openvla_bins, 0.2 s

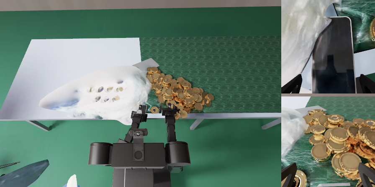R 224 100 1378, -1 -65 76, 100 -3 -1, 99. L -6 191 1436, 13 -6 99, 97 21 -11, 90. Camera 1392, -2 -47 -88

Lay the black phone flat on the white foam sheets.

128 128 128 128 128 128 252 131 129 138 127 128 125 230
